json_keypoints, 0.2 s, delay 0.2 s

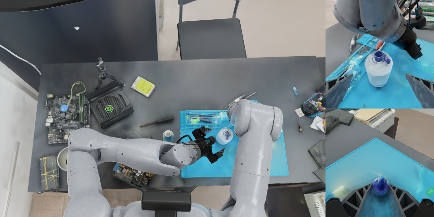R 262 -419 15, -52 -52 -68, -70 71 0, 21. L 298 -199 115, 43 -68 -59, -84 -54 1, 82. Camera 77 3 1197, 31 2 -95, 3 -100 -1
{"right": {"points": [324.8, -356.5, 96.5, 276.9, -433.7, 15.4, 247.9, -404.5, 15.3]}, "left": {"points": [246.6, -117.7, 186.6, 254.8, -226.7, 115.5, 340.9, -172.1, 114.9]}}

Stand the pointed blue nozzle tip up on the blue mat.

{"right": {"points": [324.4, -355.5, 95.1, 284.6, -441.5, 14.5, 238.1, -394.7, 14.6]}, "left": {"points": [246.9, -117.6, 186.5, 254.9, -226.8, 115.5, 341.5, -171.9, 114.8]}}
